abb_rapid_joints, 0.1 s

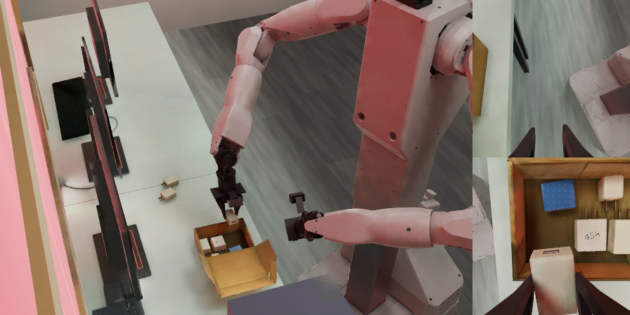R joints -27 -55 61 93 -15 -40 39, 489 -250 103, 11 27 -96, 92 -39 -1, 36. L joints 39 36 -80 -92 9 12 53, 387 -53 132, -28 -60 -75, -91 41 1, 23. Torso joints -144. Base. Head -44 60. Camera 1360 851 1548, -48 -59 -65, -78 63 0
T_ROB_R: MoveAbsJ [-27.2,-55.1,60.8,92.9,-14.5,-40.1,38.7], vmax, fine, tool0;
T_ROB_R: g_MoveTo 36.0;
T_ROB_L: MoveAbsJ [39.4,35.9,-80.1,-92.3,8.6,12.2,52.5], vmax, fine, tool0;
T_ROB_L: g_MoveTo 23.1;
Set_torso [-144.2];
Set_base [0.0,0.0,0.0];
Set_head [-43.8,59.6];

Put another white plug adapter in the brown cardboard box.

T_ROB_R: MoveAbsJ [-27.8,-53.3,60.9,92.7,-14.3,-40.9,38.7], vmax, fine, tool0;
T_ROB_R: g_MoveTo 30.6;
T_ROB_L: g_MoveTo 24.2;
